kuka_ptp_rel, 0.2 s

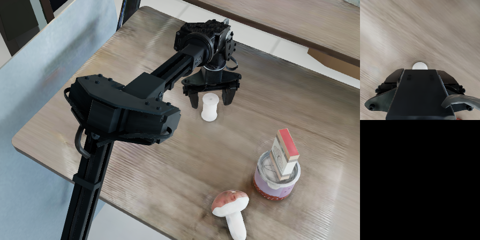R joints 2 39 -19 0 69 -36, 434 11 47, 1 0 -100, 60 -80 1, 48. Camera 2 -165 625, 51 28 -81, 48 -88 0

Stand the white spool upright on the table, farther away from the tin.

PTP_REL {A1 0.05, A2 0.55, A3 0.37, A4 -0.01, A5 -0.92, A6 0.05}
GRIP(44.0)
